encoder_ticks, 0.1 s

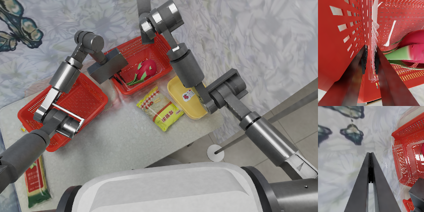R joints 166 -115 -108 -56 -14 85 117, 722 0 349, 80 1 -60, -60 -2 -80, 0. L joints -134 -98 125 -61 -38 96 -64, 578 142 53, -12 -31 -94, 44 -87 23, 11. Camera 67 10 997, 35 -4 -93, -11 -99 0
3933,741,821,1416,1887,3018,3378,0,526,932,3476,1353,1618,3138,1323,11

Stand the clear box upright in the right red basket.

3933,741,821,1416,1887,3018,3378,0,525,937,3491,1359,1607,3131,1314,0
